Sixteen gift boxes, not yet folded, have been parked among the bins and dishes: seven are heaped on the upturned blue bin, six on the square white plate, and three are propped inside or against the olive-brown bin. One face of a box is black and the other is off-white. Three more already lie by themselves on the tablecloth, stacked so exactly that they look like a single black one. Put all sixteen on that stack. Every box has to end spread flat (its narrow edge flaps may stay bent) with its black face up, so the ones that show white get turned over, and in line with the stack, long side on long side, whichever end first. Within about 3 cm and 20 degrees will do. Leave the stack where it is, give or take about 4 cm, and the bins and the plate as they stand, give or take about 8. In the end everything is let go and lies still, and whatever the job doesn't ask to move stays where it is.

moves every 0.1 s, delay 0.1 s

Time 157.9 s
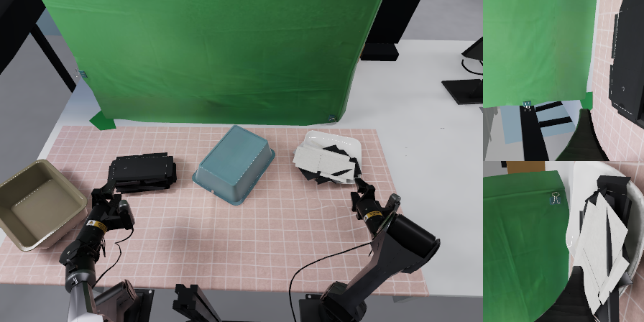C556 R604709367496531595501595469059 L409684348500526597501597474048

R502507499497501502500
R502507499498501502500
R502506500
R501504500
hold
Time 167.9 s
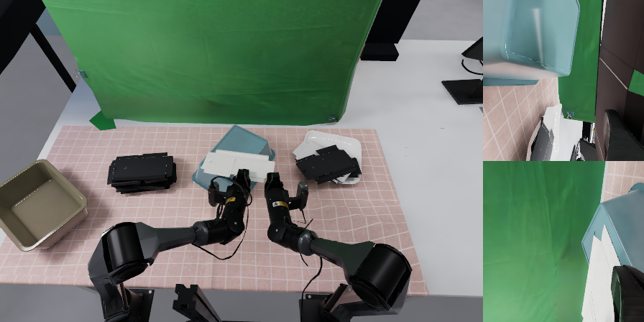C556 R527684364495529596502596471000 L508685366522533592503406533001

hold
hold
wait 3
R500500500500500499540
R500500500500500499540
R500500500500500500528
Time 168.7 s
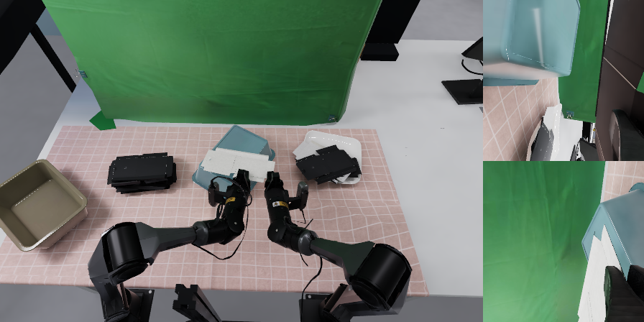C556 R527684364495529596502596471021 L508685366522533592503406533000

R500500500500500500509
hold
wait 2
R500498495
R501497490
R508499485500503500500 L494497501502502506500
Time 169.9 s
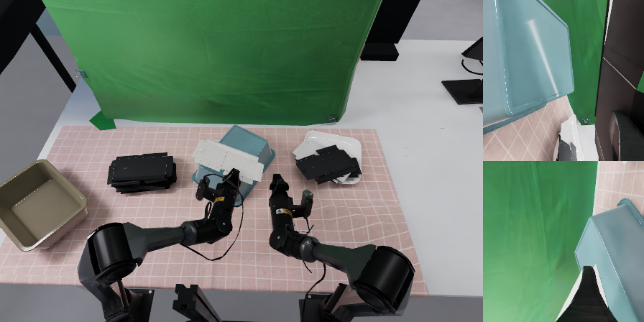C556 R536690360507531595501595469047 L495683367520529594540411519000

R555542521500519499507 L436482508519509557500
R554541522501519500506 L436486508518508558500
R550537520501517501507 L436493508515506560500
R546534518502515502500 L435498508513504561500
R535523513502511502500 L435502507510502561500
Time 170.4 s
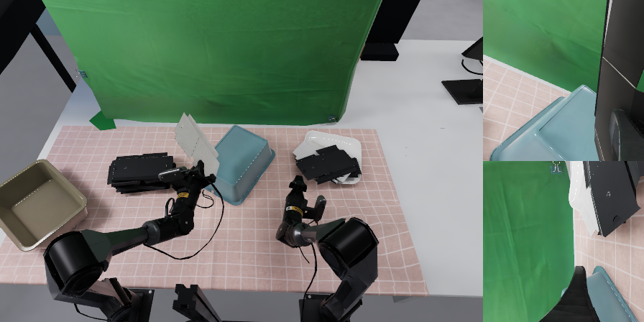C556 R557708368531533589494594467058 L467680372512519597595469494000

R525514511503508502500 L435504507509500561500
R514505507503505502500 L435507507506499560500
R508500504503503501500 L435508508503498560500
R505497502503502500500 L436512507500499559500
R504497501 L438517507496499559500
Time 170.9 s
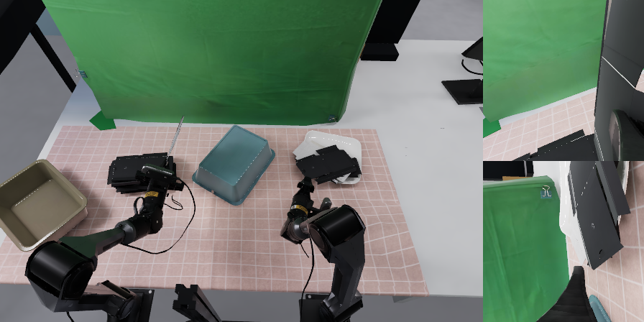C556 R562713370535533588490595469058 L439686376498516599585553493000

R504496501 L440524507492501558500
R504497501 L441530507489502557500
R503498501 L445532507487503552500
R502498501 L450531506487503547500
L463523505490503534500
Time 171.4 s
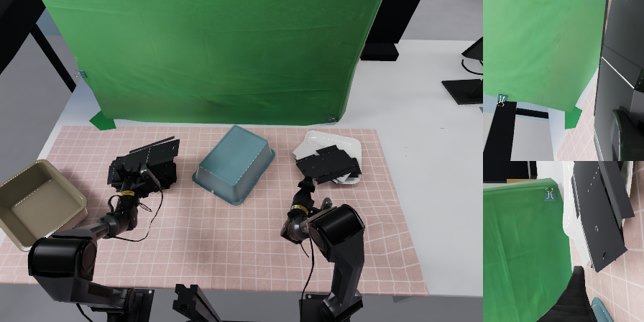C556 R563712371537531588490595471058 L413698378488523597522596480000

L473514505493503524500
L485503505498502512500
L492498505500500505500
L496497505
L497496505
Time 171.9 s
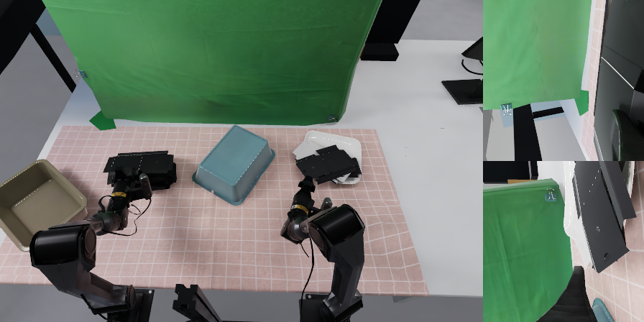C556 R563712371537531588490595471058 L407703378487526596500596473000

L497496504
L497497504
L498497503
L498498502
L498499501
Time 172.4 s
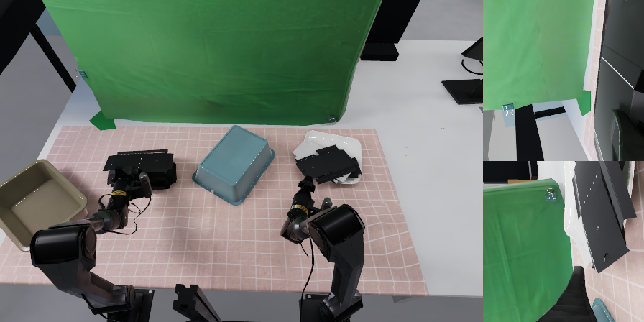C556 R563712371537531588490595471058 L406702379486525596500597474000

hold
hold
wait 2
R503504507 L500502500501500499500
R506507514499500501500 L499505499502499499500
R509508521 L498511498504499499500
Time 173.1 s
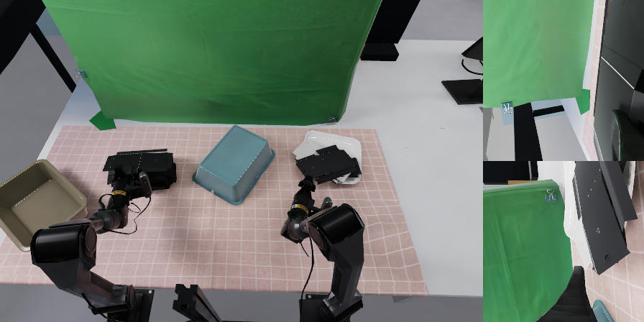C556 R564712372537530588490595471058 L406703379486526596501597474000

R508508524 L497516497505498499500
R506508523 L497516496504498499500
R505506520498498502500 L497512495504498499500
R504505518 L498506496502499499530
R503505516 L499502496500499500530
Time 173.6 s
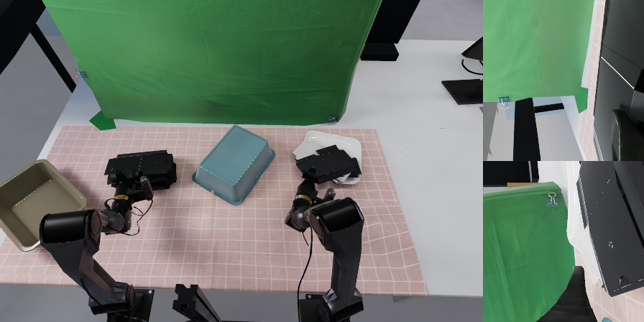C556 R568714382537530588489595472058 L405708380484521596503598480010

R502504513 L500498496492499499520
R501504511 L500494496484500498500
R499504506 L501493491480500498500
R498504503 L503494485479501499500
R498504501499499499482 L505494475483501500500
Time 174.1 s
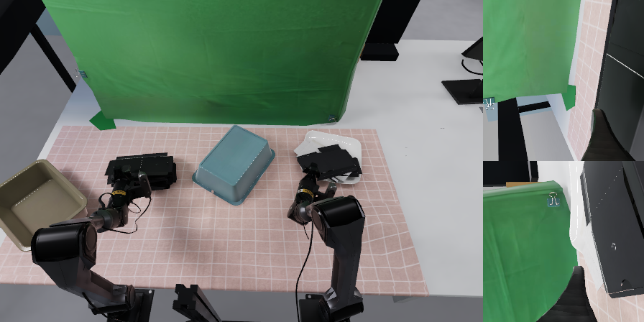C556 R570714386537530588489595472058 L405706378483535592506594465029

R498503500499499499482 L506492468487501500500
R498501500500499498472 L506489468493501501500
R498498500502498498479 L506492469497501501500
R498496500503498497475 L505493474501502502500
R498495499503499497484 L504493479503503502500
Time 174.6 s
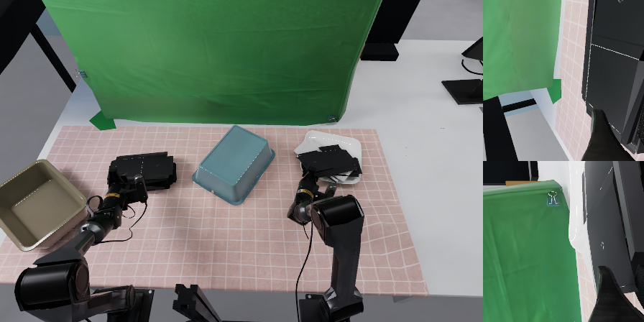C556 R570714386537530588491595472017 L406701367483545588507589455029

R498495496502500498488 L505485476508506501509
R497494494 L506478473513508501509
R496486489502500499500 L508473470514510500510
R495476484504500499500 L510472469513511499506
R494471482505500499500 L511475471509511499507
